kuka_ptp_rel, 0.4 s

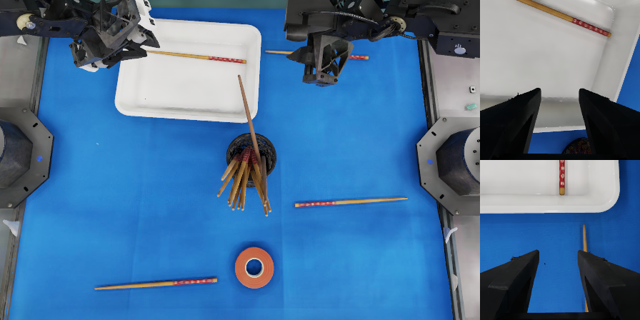R joints -27 -4 33 0 28 -26, 189 -100 147, 26 48 -84, 96 -8 25, 28. L joints 30 -16 44 -1 28 -76, 179 162 151, 28 -47 -84, 22 -82 53, 28. Camera -133 2 665, 21 -1 -98, 2 -100 2

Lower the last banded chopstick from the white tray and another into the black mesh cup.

R: PTP_REL {A1 -2.62, A2 6.74, A3 -6.67, A4 -0.10, A5 7.00, A6 -1.43}
R: GRIP(28.7)
L: PTP_REL {A1 3.74, A2 5.50, A3 -4.06, A4 0.69, A5 5.68, A6 -12.13}
L: GRIP(28.7)
